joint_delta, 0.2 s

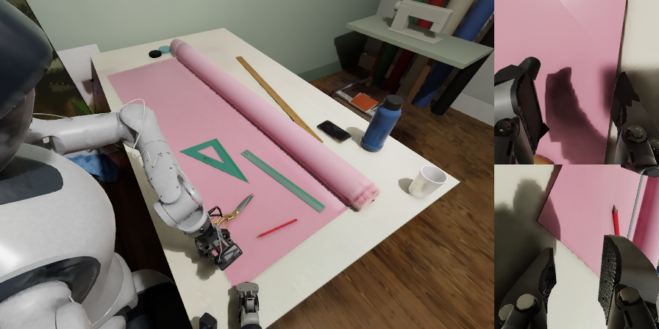R joints -98 9 57 -111 -113 25 -27, 322 -255 26, 44 80 -39, 28 30 91, 30. L joints 7 -82 5 -102 30 9 -63, 321 -140 24, 23 -39 -89, -97 -7 -22, 46. Camera 216 -409 748, 39 55 -74, 82 -58 0

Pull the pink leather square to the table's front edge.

R505469527519494464478499 L495503497501505506500499
